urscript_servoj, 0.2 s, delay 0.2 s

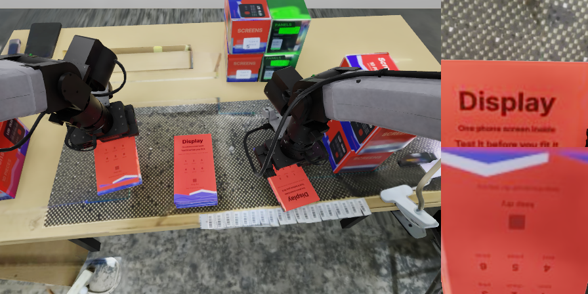R joints 25 113 76 -51 0 7, 329 -158 28, 2 1 -100, 29 -96 -1, 93. L joints -16 105 73 -41 -8 -30, 391 221 77, 32 4 -95, 25 -97 4, 81. Camera 52 5 555, 54 -3 -84, -3 -100 2
servoj([0.4321, 1.9798, 1.3329, -0.8905, -0.0033, 0.1262]) # right
rq_move(2) # right
servoj([-0.2765, 1.8340, 1.2776, -0.7086, -0.1332, -0.5290]) # left
rq_move(34) # left

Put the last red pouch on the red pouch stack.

servoj([0.4308, 2.0101, 1.3290, -0.8953, -0.0023, 0.1247]) # right
rq_move(0) # right
servoj([-0.5558, 1.8368, 1.3325, -0.7979, -0.1602, -0.6246]) # left
rq_move(48) # left
